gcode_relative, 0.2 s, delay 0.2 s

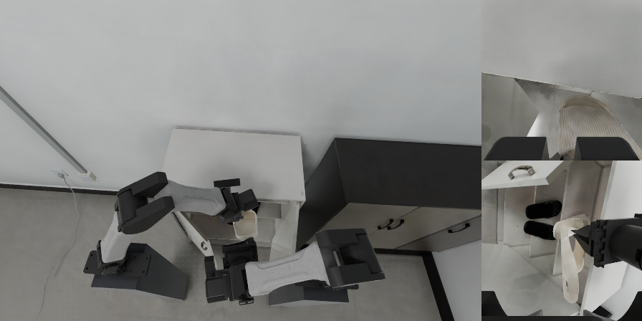R 68 -95 89, 67 10 -74, 72 14 68, 47. L 192 -21 -15, 41 0 -91, 15 -99 7, 3. Camera -112 -47 908, 52 1 -85, 5 -100 2

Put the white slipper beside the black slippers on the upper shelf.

T1 G91 G1 X-0.1 Y-0.3 Z0.4 A-0.4 B-0.1 C0.0 S48.0
T2 G91 G1 X0.5 Y-1.1 Z0.7 A0.0 B0.0 C0.0 S0.0
